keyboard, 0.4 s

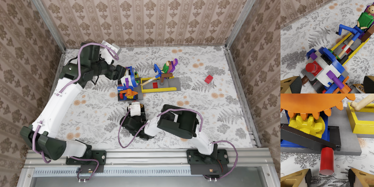R -55 926 434, -6 32 95, 100 -5 8, 41. L -122 632 500, 51 62 59, 77 -3 -63, 68. Camera 948, -3 87 49, 100 3 0

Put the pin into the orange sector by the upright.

R> d1 r5 s14
